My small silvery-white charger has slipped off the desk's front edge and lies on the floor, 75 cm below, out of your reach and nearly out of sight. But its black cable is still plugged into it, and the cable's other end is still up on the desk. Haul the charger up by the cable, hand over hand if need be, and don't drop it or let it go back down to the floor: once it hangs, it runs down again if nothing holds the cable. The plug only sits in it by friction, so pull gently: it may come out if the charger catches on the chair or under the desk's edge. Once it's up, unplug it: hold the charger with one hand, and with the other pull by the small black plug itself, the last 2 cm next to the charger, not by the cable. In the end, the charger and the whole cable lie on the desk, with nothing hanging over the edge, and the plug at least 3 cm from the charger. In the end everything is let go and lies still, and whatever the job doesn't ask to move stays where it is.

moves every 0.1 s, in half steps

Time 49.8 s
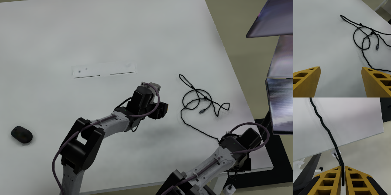C556 R581812384525594522597477489003 L510811453547559565587480455065

R537448493505502488498 L452464472510504501500
R537438491505504486498 L447472461508506503500
R541428490505506484498 L436478448505506506500
R533440495505504486498 L455474468508506505500
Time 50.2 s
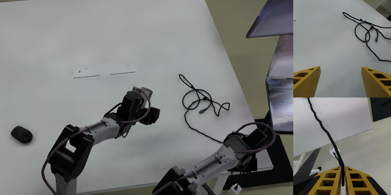C556 R586807382529594520595474485003 L502808446547559566587483453065

R527428494507504487498 L455472468508506505500
R521412494509506487498 L447480459506506505500
R524392496512508483498 L436482446503506506500
R522412500512504483498 L453482464504504504500
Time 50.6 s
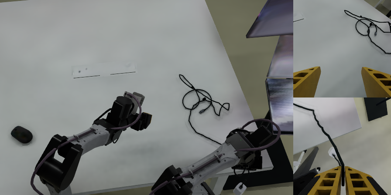C556 R588798381533592521594471481003 L494805438547559566586485451065

R514412503513504485498 L457482464504506504500
R505404506513506487498 L450488457503506506500
R507384511518506483498 L437488444501506508500
R507406511515506485498 L455484462503506506500
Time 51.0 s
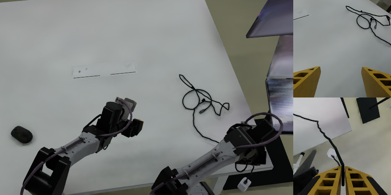C556 R590786381538589524592467477003 L486803430546560565586488450065

R499412516517506489498 L457482462506506505500
R490410523519504494498 L450490455503508506500
R489394529523506490498 L437494442501506508500
R492416523521506492498 L457488464503506506500
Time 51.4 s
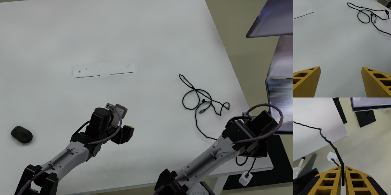C556 R589775384540587528591466474003 L477801422546561565585491449065

R486434527520502496498 L461488462506508505500
R477448532518498500498 L452494456503508506500
R470444542520496500498 L441494443501508508500
R477452530518498500498 L461488462503508506500
